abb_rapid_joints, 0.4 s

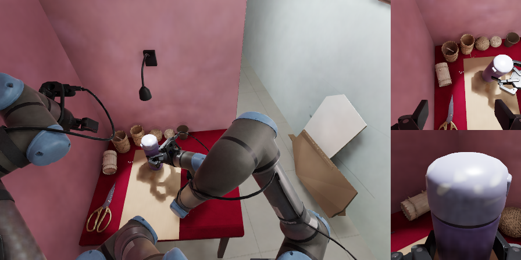R joints -36 -130 -119 45 94 -2, 505 202 127, 49 78 -38, 85 -53 0, 72. L joints -45 -53 -110 -85 72 41, 372 363 434, 49 2 -87, 1 -100 -2, 88. Camera -88 -32 937, 67 3 -74, 1 -100 -3
T_ROB_R: MoveAbsJ [-36.0,-130.0,-118.5,44.9,94.4,-1.9], vmax, fine, tool0;
T_ROB_R: g_MoveTo 71.9;
T_ROB_L: MoveAbsJ [-45.2,-53.4,-110.0,-85.0,72.2,40.9], vmax, fine, tool0;
T_ROB_L: g_MoveTo 87.6;

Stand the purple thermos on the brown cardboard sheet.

T_ROB_R: g_MoveTo 87.2;
